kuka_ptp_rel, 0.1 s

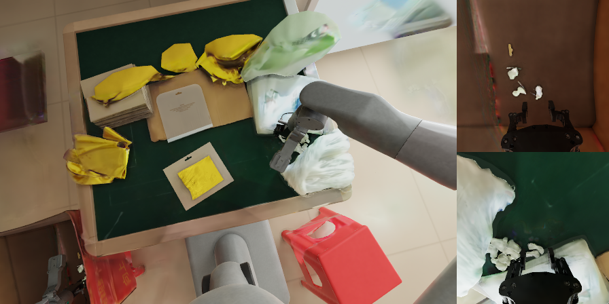R joints 100 55 -128 -91 -3 -17 58, 414 -297 38, 1 0 -100, 61 80 0, 39. L joints -22 82 102 -77 -94 6 6, 80 587 -185, 7 18 -98, 11 -98 -17, 39. Camera 284 -70 703, 19 -4 -98, -24 -97 -1

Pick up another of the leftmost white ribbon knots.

R: PTP_REL {A1 -0.40, A2 -0.23, A3 -0.07, A4 0.33, A5 -0.16, A6 0.05, A7 -0.44}
R: GRIP(38.8)
L: GRIP(39.3)
